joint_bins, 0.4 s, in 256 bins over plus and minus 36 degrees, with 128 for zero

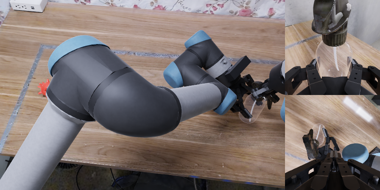R joints -207 -104 121 -116 -74 121, 455 -258 242, 25 18 -95, -54 84 1, 1. L joints -221 -40 80 -138 -152 81, 508 -299 82, -52 -71 -47, -80 60 -1, 56. Camera 13 8 877, 54 5 -84, 10 -99 0

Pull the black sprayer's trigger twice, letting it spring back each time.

128 128 128 128 128 128 0 128 128 128 128 128 128 49
